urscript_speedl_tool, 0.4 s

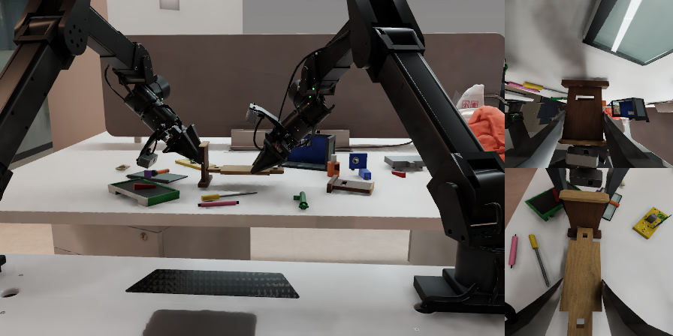R 9 218 947, -71 70 5, 6 -1 100, 55. L -116 199 952, 70 71 -4, 5 1 100, 55. Camera 264, 0 23 97, 100 0 0

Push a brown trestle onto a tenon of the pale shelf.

speedl(in_tool([-0.005, -0.002, 0.005, -0.01, 0.00, 0.01]), a=5) # right
rq_move(211) # right
speedl(in_tool([-0.020, 0.001, 0.026, 0.00, 0.00, 0.00]), a=5) # left
rq_move(212) # left
